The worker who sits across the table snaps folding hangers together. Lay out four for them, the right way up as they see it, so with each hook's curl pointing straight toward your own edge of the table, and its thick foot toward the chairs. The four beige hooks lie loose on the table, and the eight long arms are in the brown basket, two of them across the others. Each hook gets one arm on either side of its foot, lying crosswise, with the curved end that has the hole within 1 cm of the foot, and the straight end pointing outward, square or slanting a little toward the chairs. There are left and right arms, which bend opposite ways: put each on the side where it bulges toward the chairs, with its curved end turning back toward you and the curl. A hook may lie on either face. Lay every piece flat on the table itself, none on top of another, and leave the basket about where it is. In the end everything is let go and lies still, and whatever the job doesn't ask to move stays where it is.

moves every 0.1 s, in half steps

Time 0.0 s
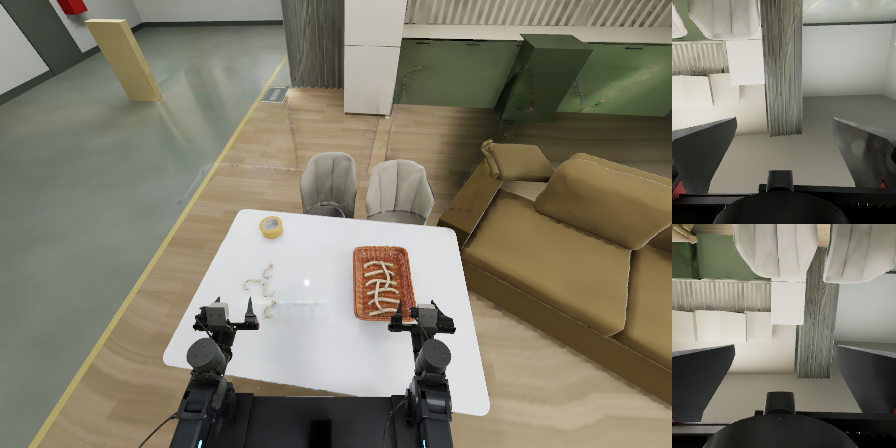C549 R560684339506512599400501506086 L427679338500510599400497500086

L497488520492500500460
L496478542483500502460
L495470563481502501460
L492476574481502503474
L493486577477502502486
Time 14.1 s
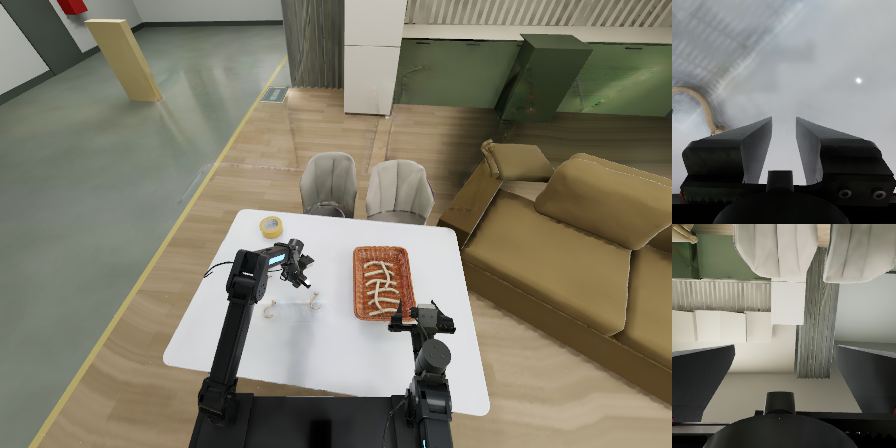C549 R560684339506512599400501506086 L456753390506600505426501567021

L442492541506506491500
L444496542506506491500
L442496543507508489500
L442496541506508491500
L445494540506508491500
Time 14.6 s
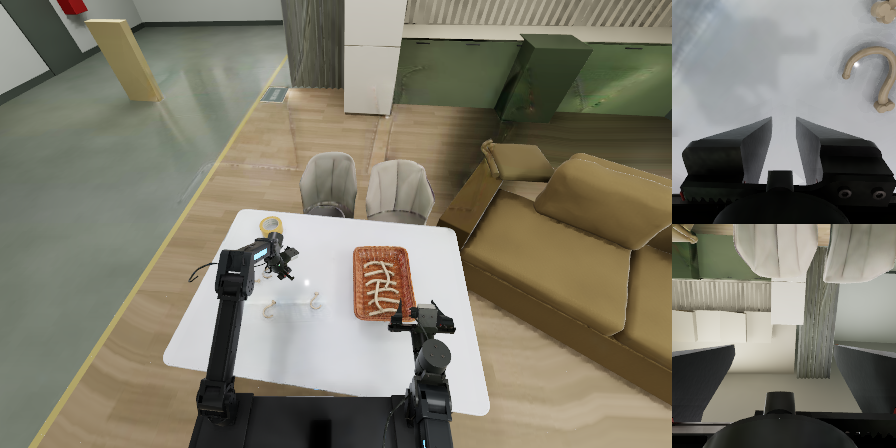C549 R560684339506512599400501506086 L441753401511599511428500569021

L445496538504506491500
L447498538505506489500
L452498533504506491500
L470496521502506492500
L477500517501504494500
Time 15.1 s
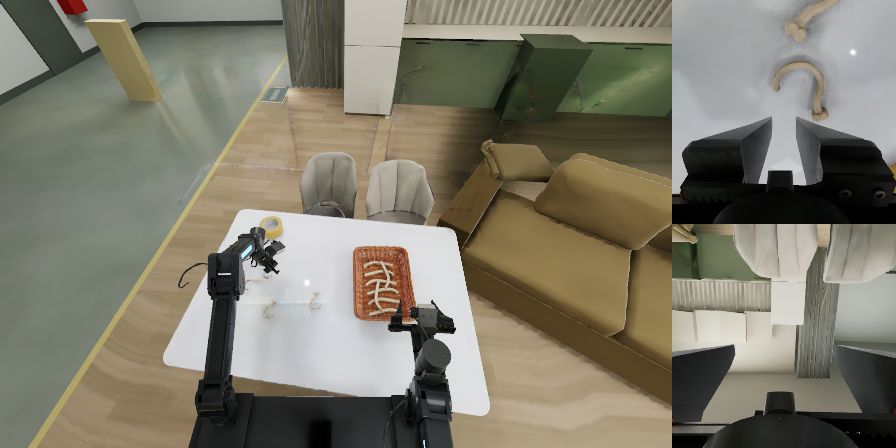C549 R560684339506512599400501506086 L427754410515598515429500571021

L484502515502504492500
L484504515502504492500
L484502513501504494500
L487500509501502494500
L492498506500502494500
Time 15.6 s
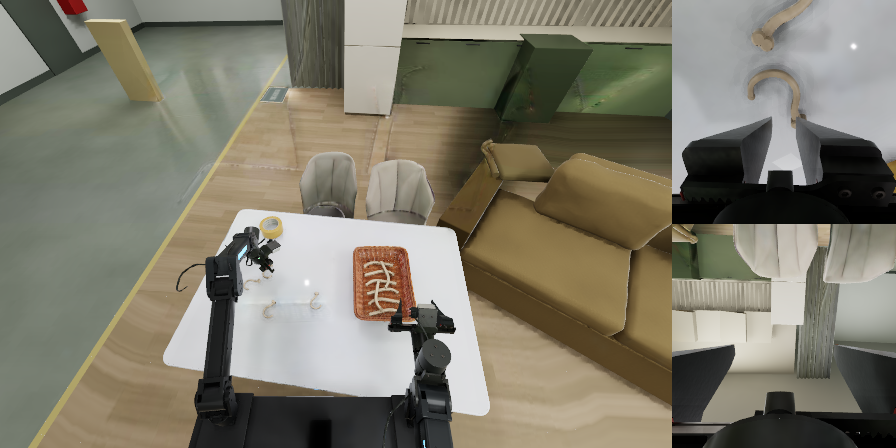C549 R560684339506512599400501506086 L422756413517597517430500572021

L496498507500502494500
L497498505500502494500
L497500505501502494500
L499498506501502494500
L501496504
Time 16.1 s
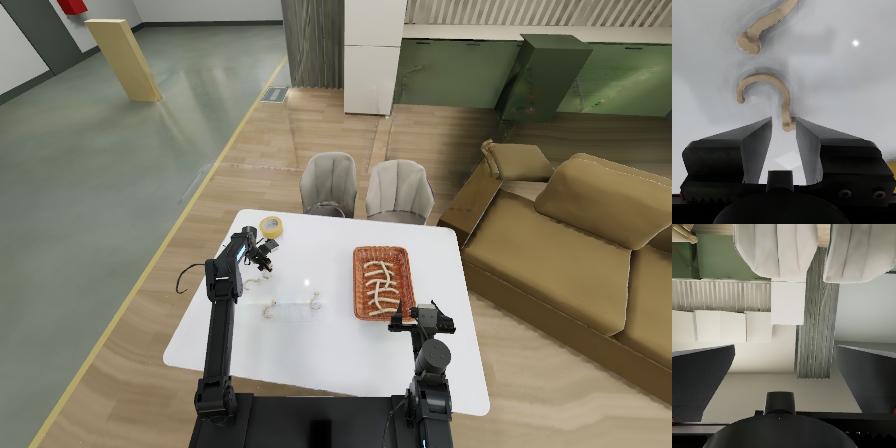C549 R560684339506512599400501506086 L420757414519597517431500573021

L504494501
L506494500
L508494500
L508496500
L508496500
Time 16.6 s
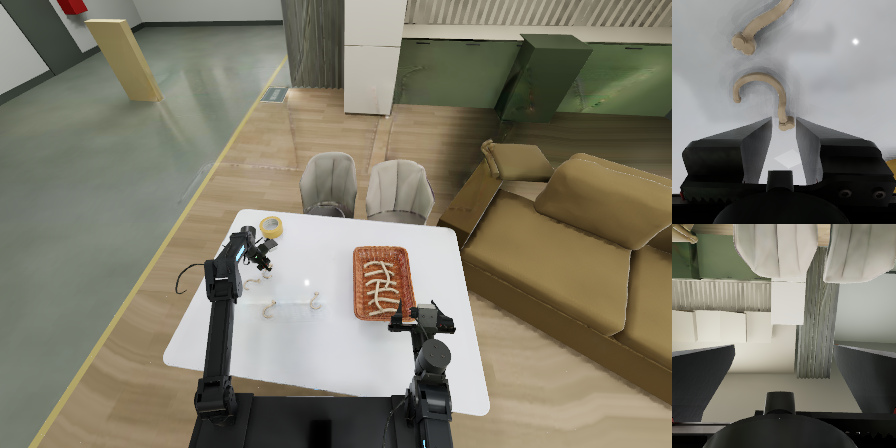C549 R560684339506512599400501506086 L420756415520596518431501573021

L504496499
hold
hold
hold
hold
L500504500500500500507
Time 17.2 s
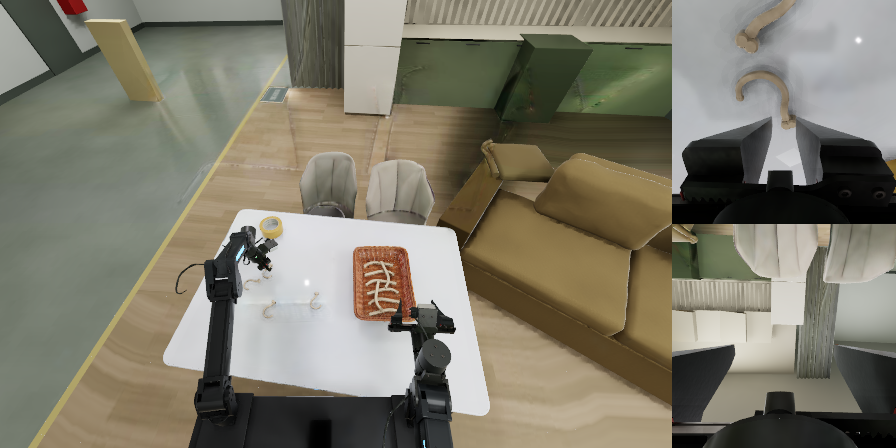C549 R560684339506512599400501506086 L421756415521596517431502573022

L500510500500500500507
L500516500
L500520498
L500520500
L500518502502498500500
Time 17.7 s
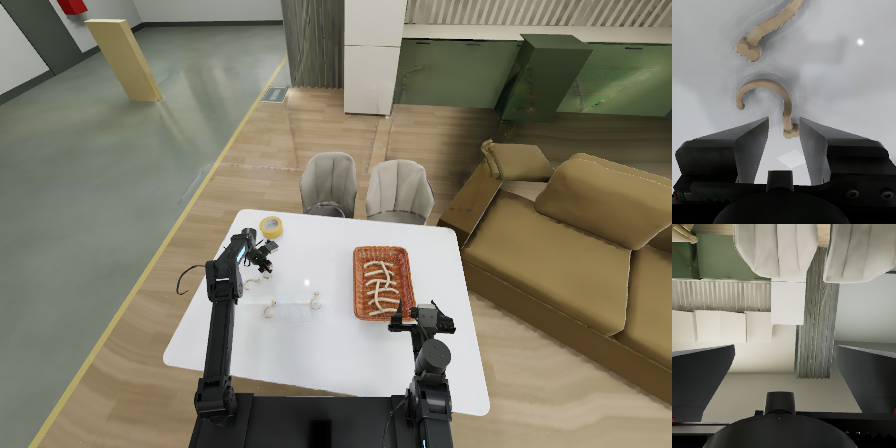C549 R560684339506512599400501506086 L421759414521596516431503573027

L500518502
L500518502
L500518502
L500520500500496500500
L500514502
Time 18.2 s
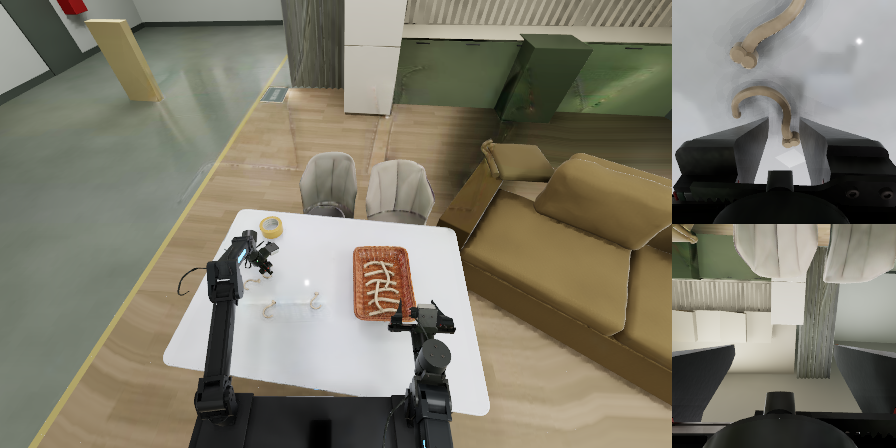C549 R560684339506512599400501506086 L421762414521596517431502572027

L498512500
L499512498
L500500500500500500500
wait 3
L500502500500500500473
L500502500500500500473
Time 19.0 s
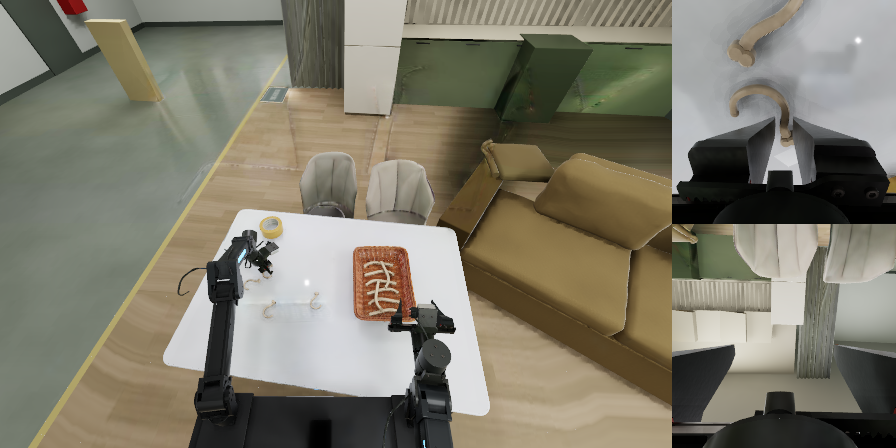C549 R560684339506512599400501506086 L421762415521596518431502572011

L500502498500500500485
L500502498500500500494
L500502498500500500494
L500502498500500500494
L509478496
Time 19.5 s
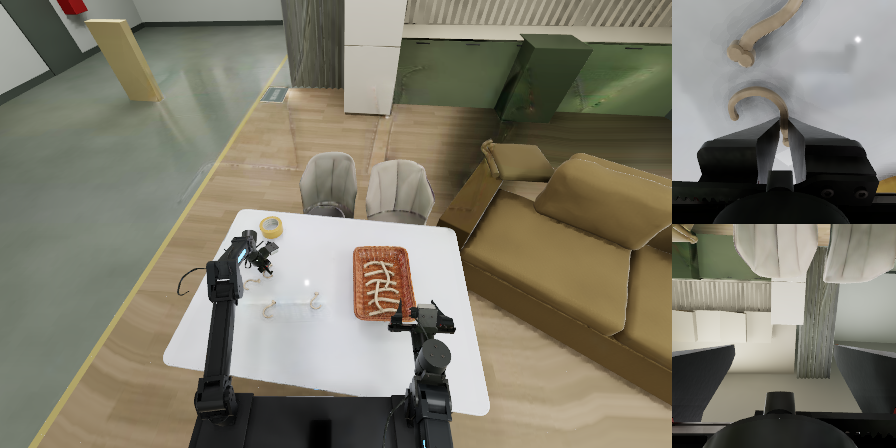C549 R560684339506512599400501506086 L421762415521596518431501572007

L520454495498498500494
L545452493500496500494
L565460496502492500494
L574474494503492503494
L548482500503494503494
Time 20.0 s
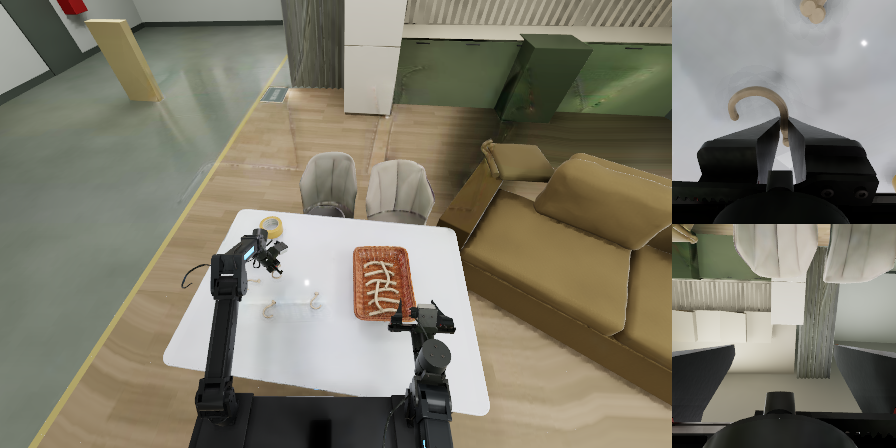C549 R560684339506512599400501506086 L434756410521596516430504571007

L543482502505492503494
L550486498503490503494
L564486493503488503494
L551486500504494501494
L549486502506492501494
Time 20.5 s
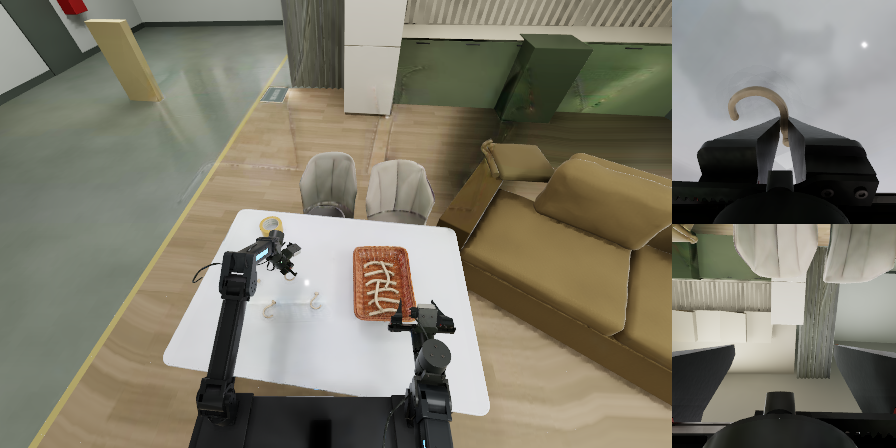C549 R560684339506512599400501506086 L447755407520597516427503568007

L551486500506490501494
L565486498504488501494
L553486501504494499494
L549488500504492501494
L552490499504490501494
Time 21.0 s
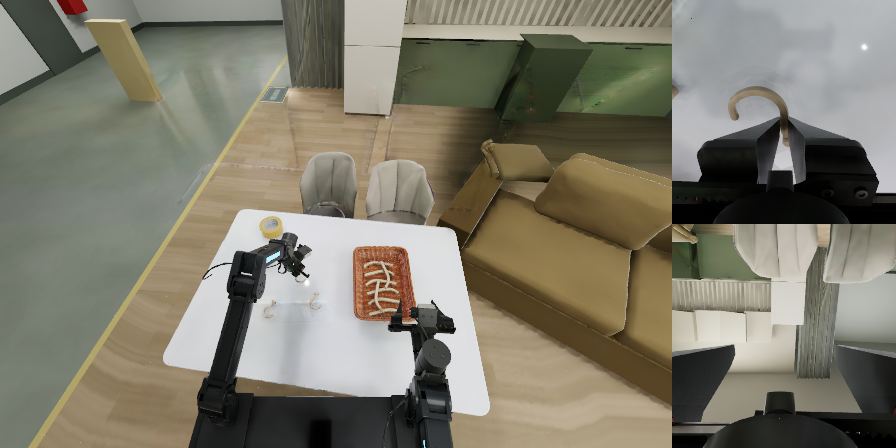C549 R560684339506512599400501506086 L459755404518597517424503565007

L561490497506490501494
L554490499506494501494
L538492503506494501494
L527496507504492501494
L525498506504492501494
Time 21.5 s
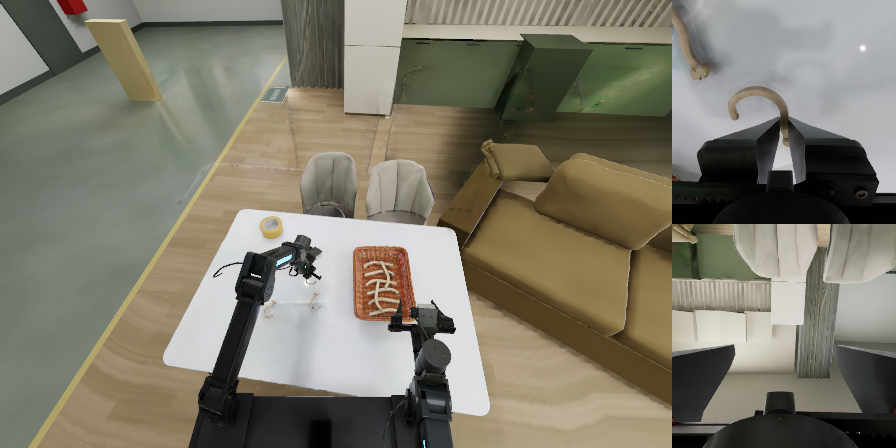C549 R560684339506512599400501506086 L470756402518597518422503562007

L526500504504494501494
L522502501503496503494
L517500506503496503494
L513500507504496501494
L511500505504496501494
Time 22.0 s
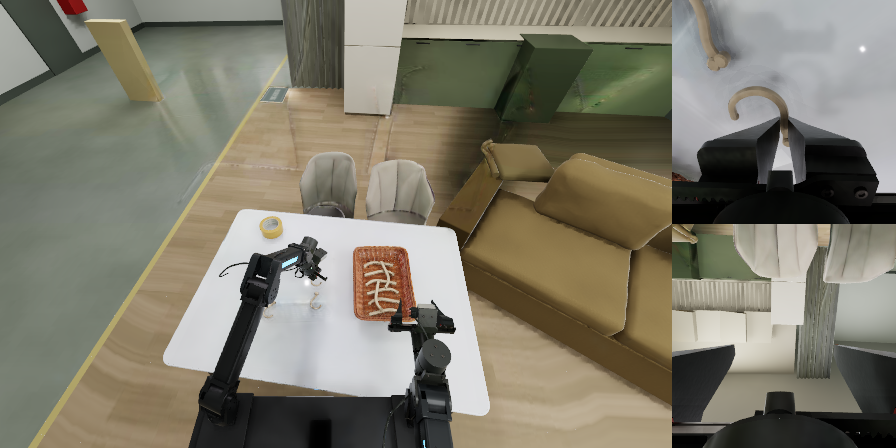C549 R560684339506512599400501506086 L475757401517597518421503561007

L512500503504496501494
L511500505
L507500506
L500498508
L498496510
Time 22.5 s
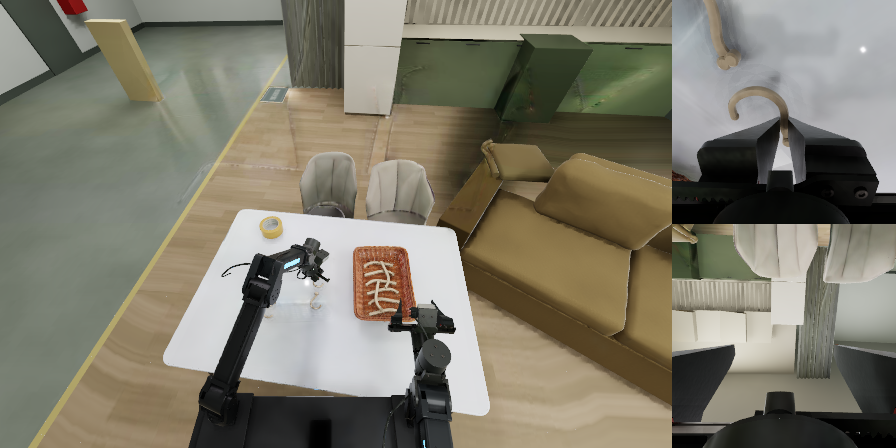C549 R560684339506512599400501506086 L477758400517597518420503560007

L500494510
L500494510
L498494510
L500496508
L501496504
L499498504
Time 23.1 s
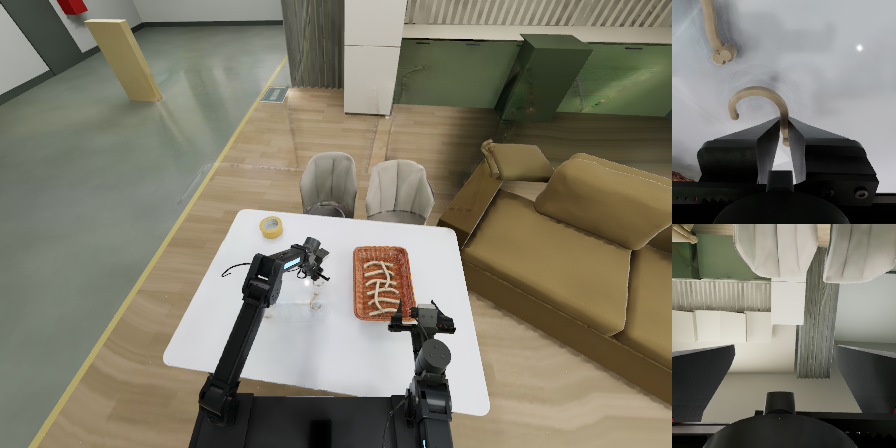C549 R560684339506512599400501506086 L477757402516597520420501560007

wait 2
L500504500
L500512500500504500494
L500516500500508500494
L500520498498510500494
L500518498498510500494
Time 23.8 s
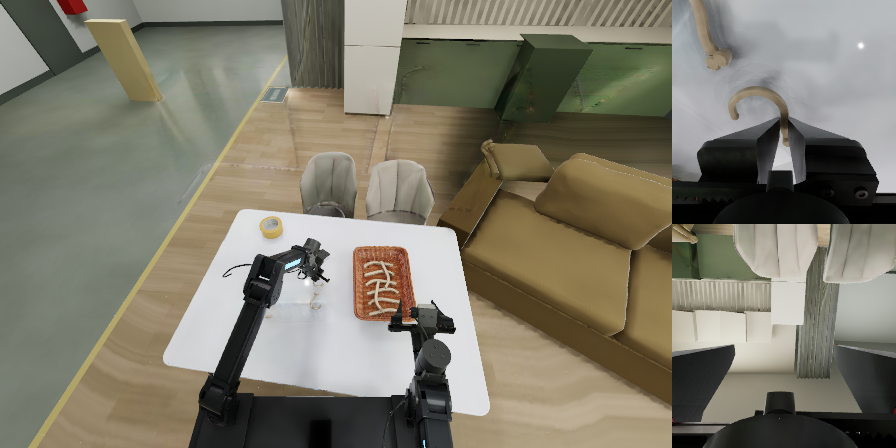C549 R560684339506512599400501506086 L477759402517597520422501562007

L500518498498510500494
L499518498498510500494
L501512496498508500494
L501506496
hold
